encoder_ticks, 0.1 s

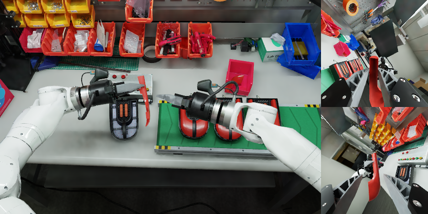R joints -2 -23 3 -107 141 24 12, 485 -4 276, 39 92 -6, 48 -27 -83, 51. L joints -10 -43 28 -62 -129 38 -70, 535 65 273, 10 -99 10, -54 4 84, 19. Camera -9 -12 965, 56 2 -83, -2 -100 -4
2023,1789,2087,827,3653,2324,2186,51,1932,1554,2363,1340,578,2481,1252,19

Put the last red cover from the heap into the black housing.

2023,1789,2087,827,3653,2324,2186,50,1939,1563,2360,1323,536,2496,1265,3
